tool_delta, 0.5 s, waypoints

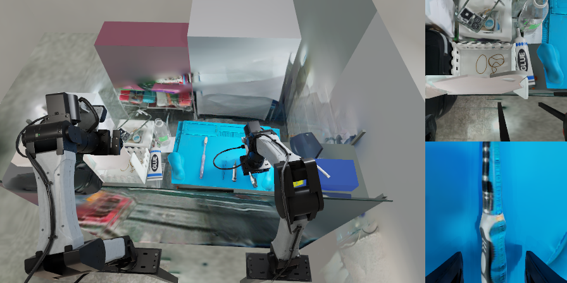R 149 910 425, -1 100 2, 98 0 18, 50. L -321 629 384, 1 88 48, 100 -1 -2, 97. Camera 938, -1 85 53, 100 1 0

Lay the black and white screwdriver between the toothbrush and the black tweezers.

R497500512500497500501 L500500500500500500501
